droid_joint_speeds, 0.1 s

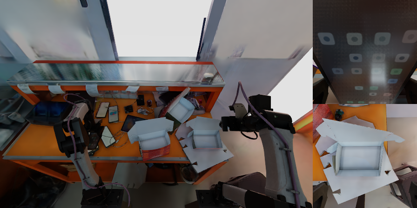R joints -13 74 91 -79 -7 -11, 274 -354 311, 50 0 -87, 0 -100 0, 90. L joints 19 123 101 -84 -6 21, 322 440 93, -29 2 -96, -5 -100 -1, 83. Camera -74 18 846, 67 1 -74, 1 -100 0

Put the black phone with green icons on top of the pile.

[0.00, 0.00, 0.00, 0.00, 0.00, 0.00, 0.00, 0.16, 0.22, -0.01, 0.26, -0.02, 0.12, 0.23]
